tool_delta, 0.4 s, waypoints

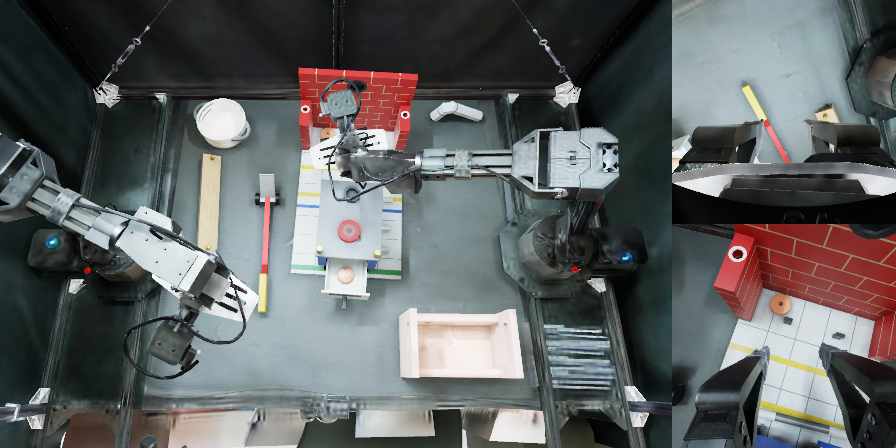R 20 828 474, -14 73 66, 97 -4 26, 43. L -190 725 135, -16 98 8, -90 -17 41, 34. Camera 965, 1 95 33, 100 -1 0

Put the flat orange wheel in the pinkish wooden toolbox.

R500497608514504491502 L500500500500500500501
